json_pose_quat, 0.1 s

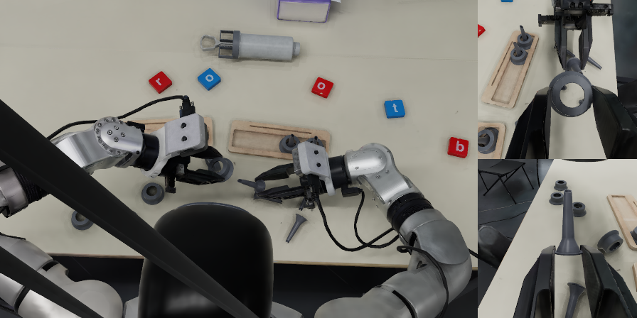R 264 -45 85, -16 95 -27, 99 17 2, 21. L 265 27 146, 9 -82 -57, -99 -13 4, 31. Camera -77 -31 955, 40 3 -91, 7 -100 0
{"right": {"position": [0.264, -0.045, 0.085], "rotation": [0.456, -0.510, -0.614, -0.394], "gripper": 0.021}, "left": {"position": [0.265, 0.027, 0.146], "rotation": [0.320, 0.672, -0.575, 0.339], "gripper": 0.031}}

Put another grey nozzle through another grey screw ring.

{"right": {"position": [0.268, -0.032, 0.098], "rotation": [0.480, -0.489, -0.587, -0.431], "gripper": 0.010}, "left": {"position": [0.265, 0.020, 0.160], "rotation": [0.327, 0.667, -0.564, 0.362], "gripper": 0.020}}
